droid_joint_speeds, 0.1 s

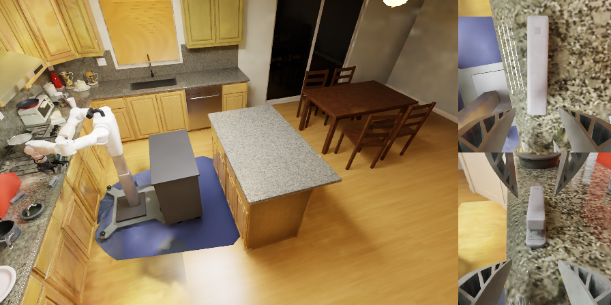R joints 0 -68 -26 -87 82 3 15, 440 202 27, 12 86 -50, 99 -14 0, 47. L joints -24 -40 29 -83 161 -19 83, 454 275 73, 0 0 -100, 99 -14 0, 42. Camera -608 2021 1444, -22 -74 -64, -96 28 0

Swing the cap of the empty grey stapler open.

[-0.19, -0.44, 0.06, 0.45, 0.03, 0.00, -0.03, 0.49, 0.00, 0.00, 0.00, 0.00, 0.00, 0.00, 0.00, 0.50]
